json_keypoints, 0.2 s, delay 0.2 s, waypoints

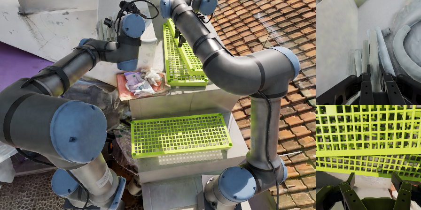R 706 -112 389, -3 15 -99, -98 -20 0, 75. L 640 198 507, 74 43 -52, 7 -82 -57, 19. Camera -153 -29 1019, 57 2 -82, 3 -100 0
{"right": {"points": [709.9, -129.9, 507.4, 752.4, -102.8, 388.5, 659.1, -121.7, 389.0]}, "left": {"points": [550.4, 146.3, 568.7, 641.0, 181.9, 495.9, 638.1, 213.5, 517.9]}}

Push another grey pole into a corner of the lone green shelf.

{"right": {"points": [709.8, -129.7, 507.9, 752.4, -102.8, 389.1, 659.1, -121.8, 389.5]}, "left": {"points": [550.4, 145.5, 571.3, 640.2, 188.7, 503.7, 638.7, 205.2, 515.3]}}
